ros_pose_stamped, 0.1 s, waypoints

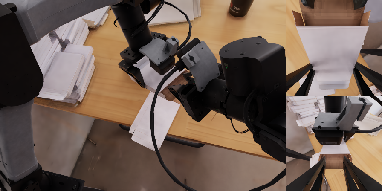R 274 1 168, 47 68 -57, 82 -57 0, 44. L 326 72 115, -26 -34 -90, -82 58 1, 86. Camera 40 -10 558, 43 19 -88, 23 -97 -10
right_pose: {position: {x: 0.2739, y: 0.0005, z: 0.1681}, orientation: {x: -0.785, y: -0.412, z: -0.411, w: 0.215}}
right_gripper: {position: 0.0437}
left_pose: {position: {x: 0.3264, y: 0.0722, z: 0.1151}, orientation: {x: 0.451, y: -0.865, z: 0.095, w: 0.199}}
left_gripper: {position: 0.0862}

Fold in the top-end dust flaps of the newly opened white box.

right_pose: {position: {x: 0.2713, y: -0.0054, z: 0.1495}, orientation: {x: -0.783, y: -0.411, z: -0.416, w: 0.213}}
left_pose: {position: {x: 0.3256, y: 0.0728, z: 0.1156}, orientation: {x: 0.446, y: -0.869, z: 0.093, w: 0.194}}
left_gripper: {position: 0.0833}
